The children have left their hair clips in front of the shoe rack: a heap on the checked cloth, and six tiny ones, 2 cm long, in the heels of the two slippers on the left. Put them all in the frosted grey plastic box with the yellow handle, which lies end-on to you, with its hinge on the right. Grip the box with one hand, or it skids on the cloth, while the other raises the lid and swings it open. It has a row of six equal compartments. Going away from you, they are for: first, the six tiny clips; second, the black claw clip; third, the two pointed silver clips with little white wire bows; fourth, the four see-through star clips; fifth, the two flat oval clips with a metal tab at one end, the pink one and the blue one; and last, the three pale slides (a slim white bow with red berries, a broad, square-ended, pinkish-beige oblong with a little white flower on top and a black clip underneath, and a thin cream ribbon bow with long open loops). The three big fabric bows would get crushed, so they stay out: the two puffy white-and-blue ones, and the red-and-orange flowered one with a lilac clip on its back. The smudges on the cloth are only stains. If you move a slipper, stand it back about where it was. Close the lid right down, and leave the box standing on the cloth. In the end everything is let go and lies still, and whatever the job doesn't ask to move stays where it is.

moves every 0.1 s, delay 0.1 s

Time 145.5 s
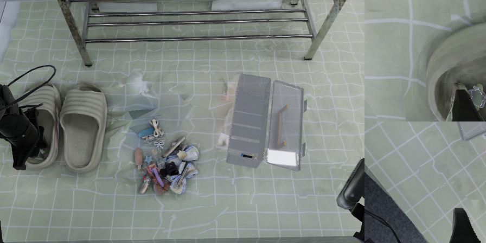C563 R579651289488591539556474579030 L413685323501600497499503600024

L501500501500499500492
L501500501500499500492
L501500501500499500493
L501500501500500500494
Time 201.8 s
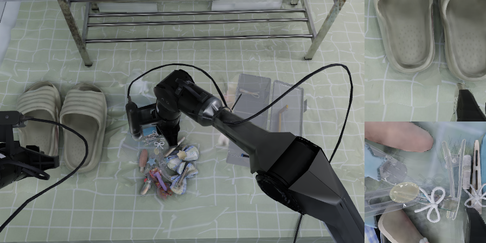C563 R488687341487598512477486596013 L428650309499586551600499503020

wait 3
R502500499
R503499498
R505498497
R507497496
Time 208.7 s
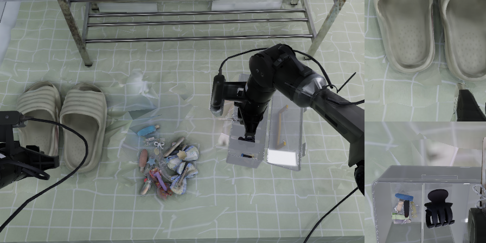C563 R538670339499600505515495599006 L428650309499586551600499503020

R515489502501502501500
R515489502
R514489503
R513489503501501501500
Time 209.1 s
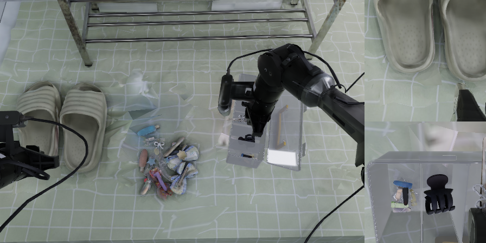C563 R542670338499600504517496598006 L428650309499586551600499503020

R513489503
R512489503501502501500
R512489502
R508488502
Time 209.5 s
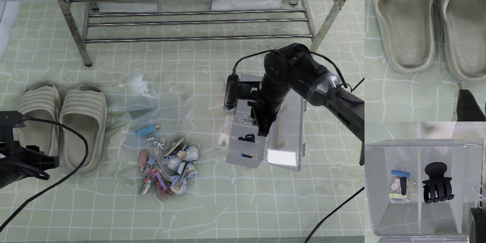C563 R545670338500600503518497598006 L428650309499586551600499503020

R506488502
R504488503
R504489503502501502500
R503489503502501502500
R503488503502500502500
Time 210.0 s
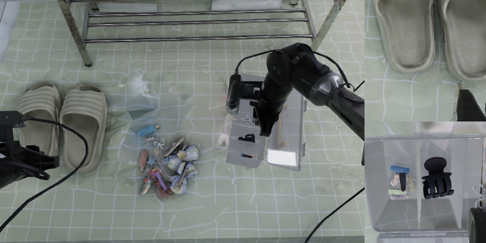C563 R546670338500600502519498598006 L428650309499586551600499503020

R502490502
R500493502
R499496502
R499498502
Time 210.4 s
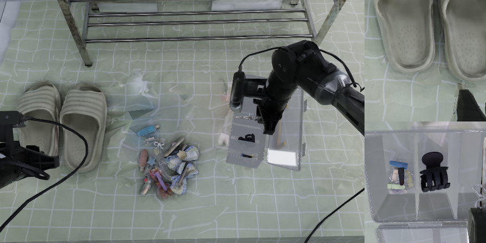C563 R547668339499600503519497598006 L428650309499586551600499503020

R499498501
hold
hold
hold
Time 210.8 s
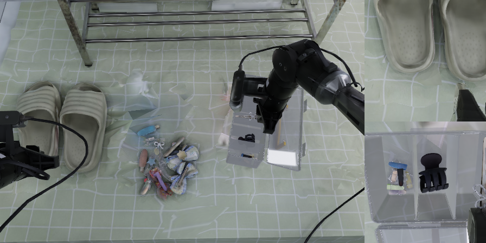C563 R547668339499600504519496598006 L428650309499586551600499503020

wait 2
R507504499499501499500
R513507498498501499500
R512513498496501498500
R508518498494501497500
R503517498495500498500
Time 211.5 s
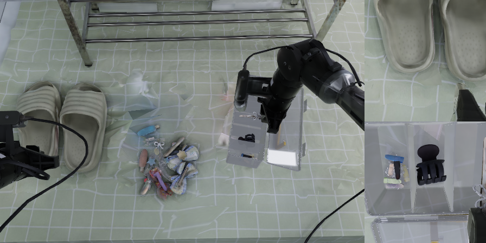C563 R549668339499600503520497598006 L428650309499586551600499503020

R502516498496500498500
R502511499
R501509499
R501508499498500499514
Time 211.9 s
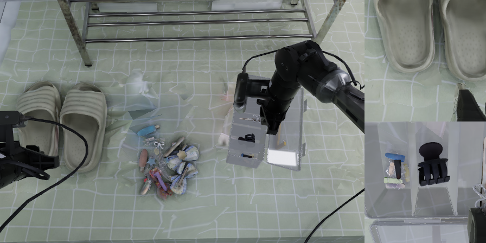C563 R550671339500600500520500598006 L428650309499586551600499503020

R501508499498500499506
R501508499
R501508499
R501506499
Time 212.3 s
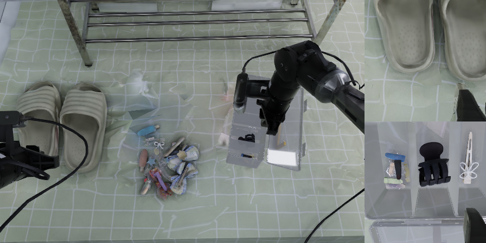C563 R550672339501600499520500598013 L428650309499586551600499503020

R501504499
R501502500
R493494502502498501500
R486487505503496503500
R473487508504492505500
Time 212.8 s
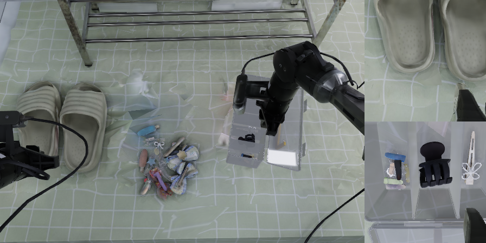C563 R550672339501600499520501598013 L428650309499586551600499503020

R462489510504488507500
R455493508503486508500
R453496506503486508500
R453496504503486507500
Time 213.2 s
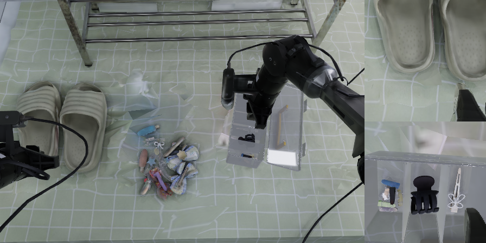C563 R539670343494600503509497600013 L428650309499586551600499503020

R453495504504486507500
R452495503504486508505
R452494502504486508505
R452494500504486508500
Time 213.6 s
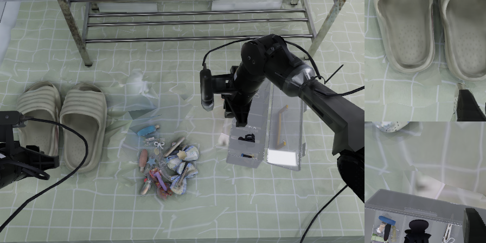C563 R526670344486599504495495600015 L428650309499586551600499503020

R451494499504487508500
R451494498504487508500
R451494497504487509500
R452497496504487508500
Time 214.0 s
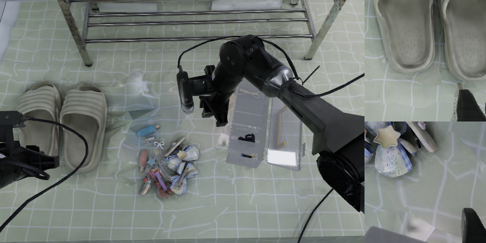C563 R512669344478597505481491598017 L428650309499586551600499503020

R452500495504488507500
R466500497503492505500
R469503498502495504500
R472505499502496504500
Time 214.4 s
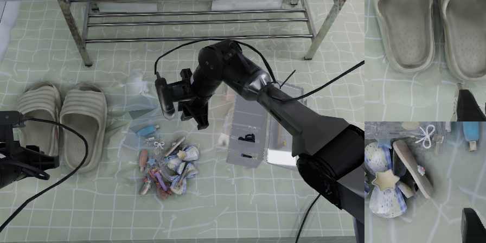C563 R500671343472596504471488595017 L428650309499586551600499503020

R472506499502497504500
R478503498502497503500
R481502499502498503500
R483502499502499502500
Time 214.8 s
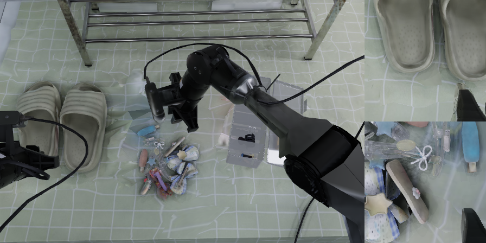C563 R494675343470595503468487594017 L428650309499586551600499503020

R483502500
R484502499
R486501499
R487501499
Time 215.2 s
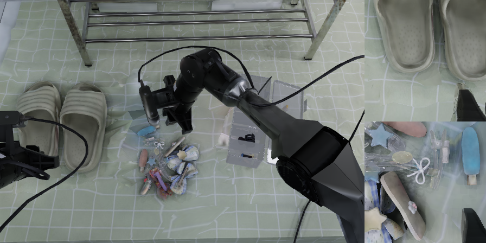C563 R491677343470595503467487594017 L428650309499586551600499503020

R487501500
R488500500
R490498500
R492496501
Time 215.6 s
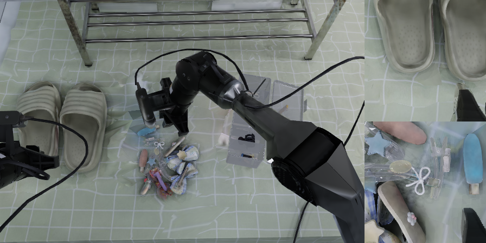C563 R489679343470595503467487594017 L428650309499586551600499503020

R493495501
R494495501
R494495500
R494495500
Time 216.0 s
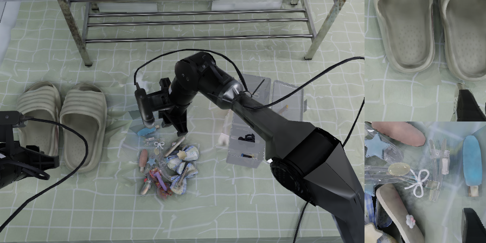C563 R488679343470595503467487594017 L428650309499586551600499503020

R495495500
R497497501
R499498501
R500498501
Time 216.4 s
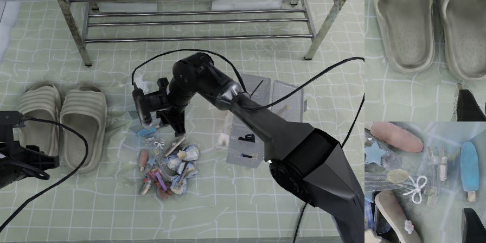C563 R487679343469595504468485593017 L428650309499586551600499503020

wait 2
R499501501499499500500
R497504501
R497508501
R498512498498498498500
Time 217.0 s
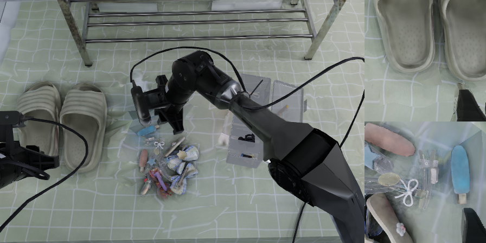C563 R486678344468594506468483593017 L428650309499586551600499503020

R498514497498497498500
R498512497498497498500
R500512496498498498500
R501513496498498498500
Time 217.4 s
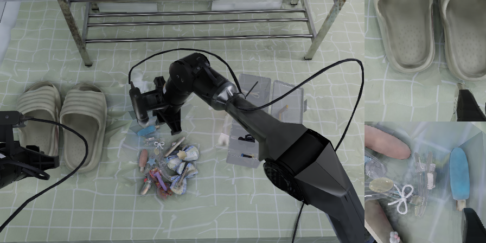C563 R484681345468594506467483593017 L428650309499586551600499503020

R502514495497498497500
R503516495497498497500
R503516495497498497500
R502514496497498497500
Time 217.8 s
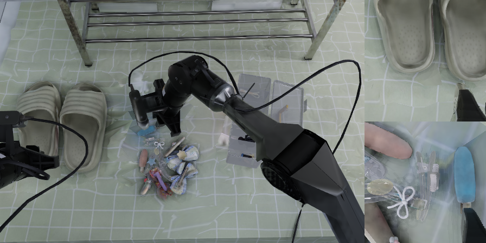C563 R484684345469595505467485593017 L428650309499586551600499503020

R502513495497498497500
R503513495497498497500
R503512495497498497500
R503510496498498497500
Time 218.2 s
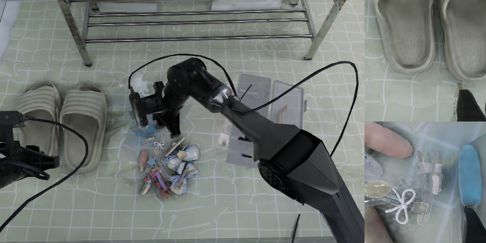C563 R484686345469595504467486593017 L428650309499586551600499503020

R503509496498499498500
R503508496498499498500
R504509495498499498500
R504509495497499498495
R504509495497499498495
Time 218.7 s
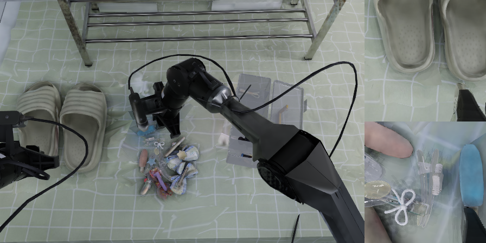C563 R484687345470595503467486593016 L428650309499586551600499503020

R504508495498499498493
R503507496498499498495
R503507497498499498495
R502506498498499498495
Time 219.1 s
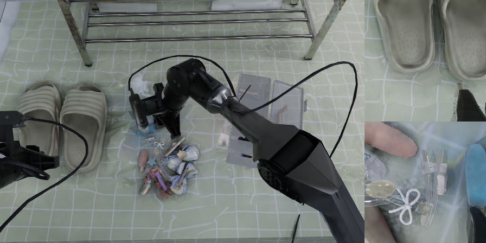C563 R484687344470595502466487593006 L428650309499586551600499503020

R501505499499500499495
R501505501
R501505501
R501505501
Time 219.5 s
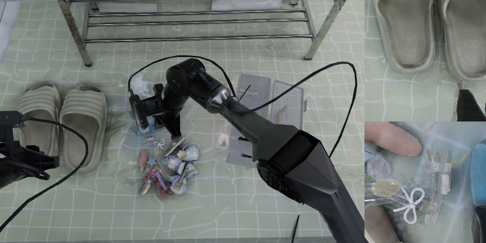C563 R485687344471596501465488593000 L428650309499586551600499503020

R500500500500500500506
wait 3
R500498500
R500495500
R500494500
R502493502504501497519
R504493502508503493519
R503494502511504490512
R500492501513504490500
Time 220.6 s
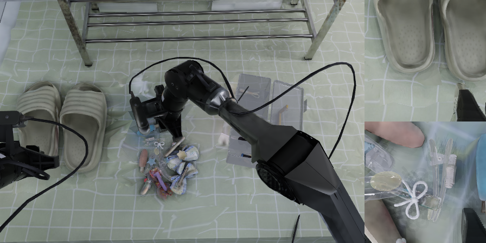C563 R486688344476597505465487593017 L428650309499586551600499503020

R499493501510503494500
R499495501506502498500
R499496502503502500500
R499498502
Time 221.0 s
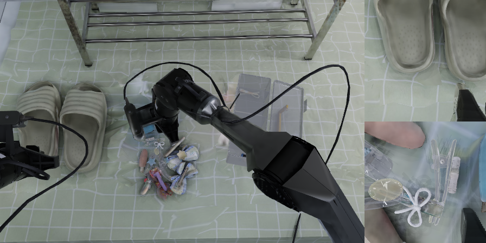C563 R486688344484598514465481592018 L428650309499586551600499503020

R498498501
R498498500
R497499500
R496500500
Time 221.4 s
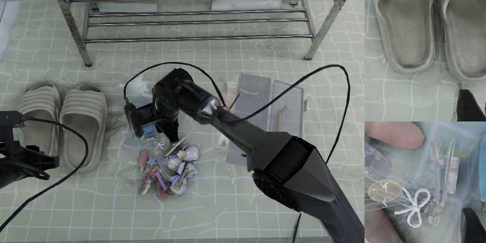C563 R486688344484598514466481592018 L428650309499586551600499503020

R496501500
R496501500
R496501500
R496501500
R496501500
R496501500
R496501500
R496501500
R496501500
R496501500
R498500500
R499498500
R496499500
R493499500
R493499499
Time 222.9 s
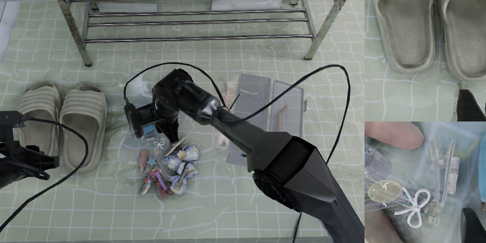C563 R486688344484598515466481592018 L428650309499586551600499503020

R494500499
R496501498
R496501498500500501495
R496502498500500501495
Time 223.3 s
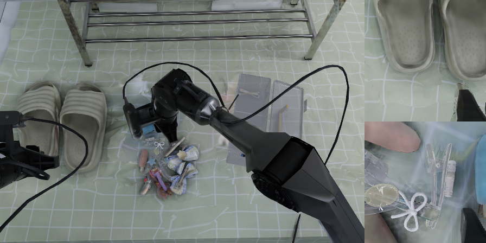C563 R485688344484598515466480592017 L428650309499586551600499503020

R496501499500500501493
R497501499500500501494
R497501499500501501495
R497501500500501501495
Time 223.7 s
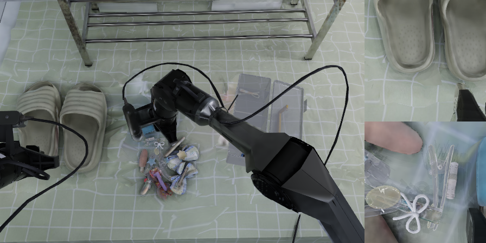C563 R485688344484598515466480592008 L428650309499586551600499503020

R497500500500501501495
R497500500500500501495
R497500500500500501495
R497500500500500500495
R498500500500500500506
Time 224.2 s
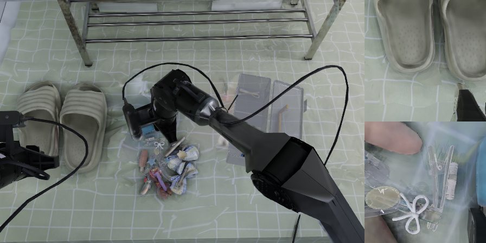C563 R485688344484598515466480592007 L428650309499586551600499503020

hold
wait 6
R500492498500501500500
R500483498501501501500
R501470499502501503500
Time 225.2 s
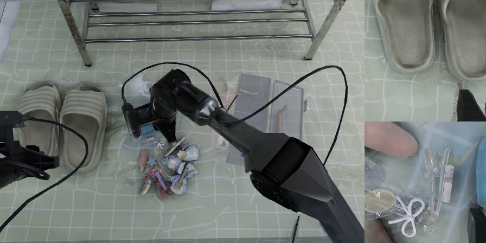C563 R485688344484597515466480592007 L428650309499586551600499503020

R502458500504500504500
R510449503504502505500
R517443507505505505500
R527447510504507504500
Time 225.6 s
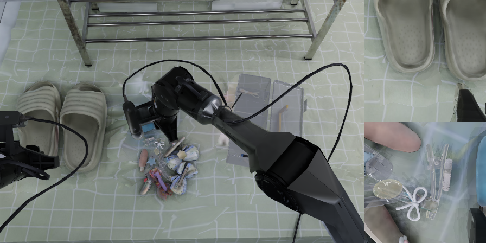C563 R486683343483597516467479592007 L428650309499586551600499503020

R535453512502509503500
R542461514501511502500
R544465514501512502500
R544470514500512501500
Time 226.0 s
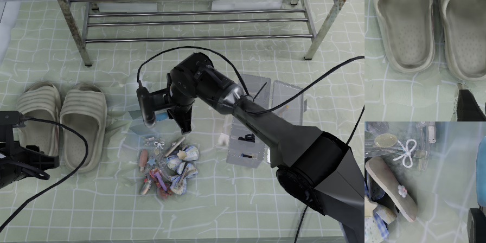C563 R496674346484597518475479595007 L428650309499586551600499503020

R543472514500512501500
R544476515500512501500
R545479514500512501500
R545481512500513500500
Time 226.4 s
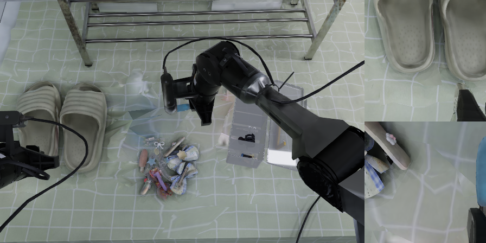C563 R510672350488598517487482597007 L428650309499586551600499503020

R545482511500513500500
R544481510500513501500
R545481510500512500500
R546482510500512500500
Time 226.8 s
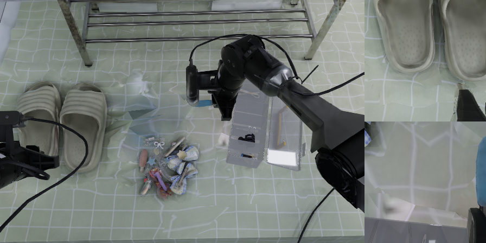C563 R523673352492599514500486599007 L428650309499586551600499503020

R545483509500512500500
R532482506501508501500
R529482505502507501500
R528484504501506501500
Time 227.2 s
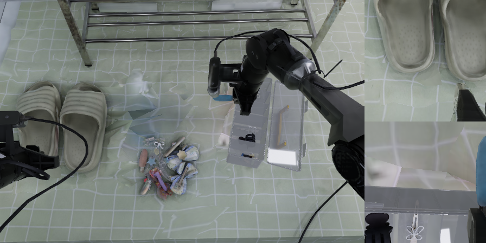C563 R535673355495599513510488599007 L428650309499586551600499503020

R528484505501506501500
R521484504502504501500
R518484503502503501500
R516484503502502501500
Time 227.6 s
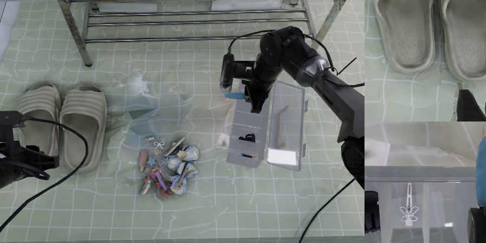C563 R542673356496599511516489598007 L428650309499586551600499503020

R516484503502502501500
R515484503502502501500
R514484502
R513484502502502501500
